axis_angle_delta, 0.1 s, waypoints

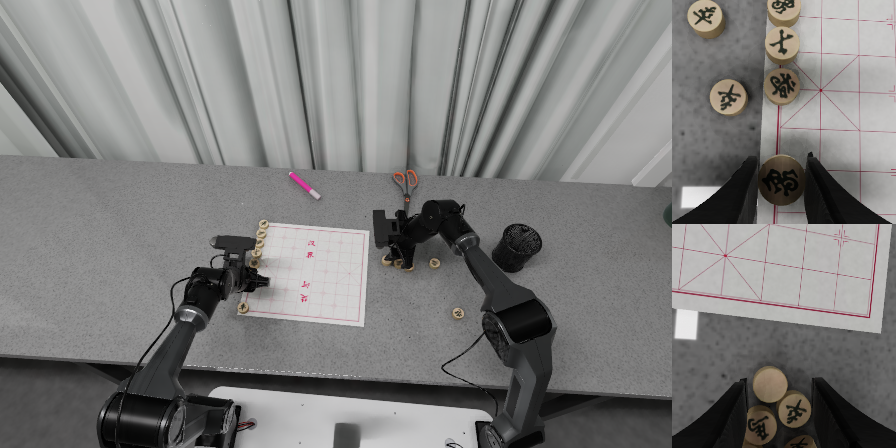R 390 -62 63, 9 35 -93, 99 10 13, 36. L 296 282 53, 47 -2 -88, -4 -100 1, 25. Camera -116 43 905, 56 3 -82, 6 -100 0

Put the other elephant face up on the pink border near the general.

right position: -0.2 -0.1 0.0; rotation: -0.41 -0.55 -0.73 0.4; gripper: 3.6
left position: 0.0 -0.1 -0.2; rotation: 0.34 0.20 -0.92 0.4; gripper: 1.8
